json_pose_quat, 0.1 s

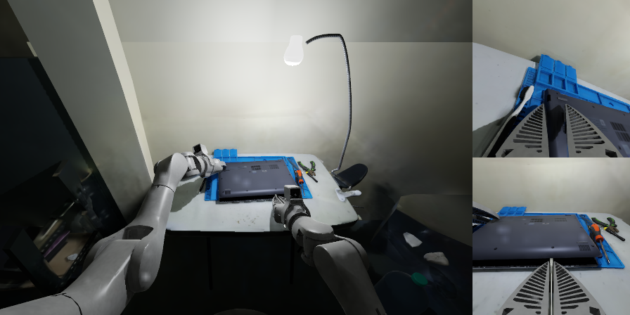R 577 -145 38, 85 5 -52, 6 -100 0, 4. L 787 100 33, 74 -26 -62, 5 -89 45, 35. Base. Camera 50 25 624, 81 0 -58, 0 -100 0
{"right": {"position": [0.577, -0.145, 0.038], "rotation": [0.016, -0.871, -0.025, -0.490], "gripper": 0.004}, "left": {"position": [0.787, 0.100, 0.033], "rotation": [0.199, 0.891, 0.117, 0.390], "gripper": 0.035}, "base": [0.000, 0.000, 0.000]}

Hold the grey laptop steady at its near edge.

{"right": {"position": [0.577, -0.146, 0.041], "rotation": [0.017, -0.865, -0.024, -0.501], "gripper": 0.000}, "left": {"position": [0.786, 0.102, 0.034], "rotation": [0.198, 0.892, 0.119, 0.389], "gripper": 0.034}}
